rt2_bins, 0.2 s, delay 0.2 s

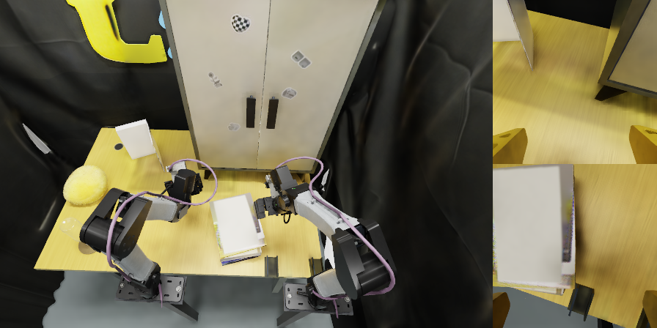R 270 -116 265, 27 22 -94, 32 -94 -13, 94. L 376 218 253, 81 21 -55, 31 -95 9, 73. Camera -140 -31 1123, 57 2 -82, 5 -100 2

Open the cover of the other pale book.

0 128 127 129 127 127 128 0 111 112 131 122 143 126 42
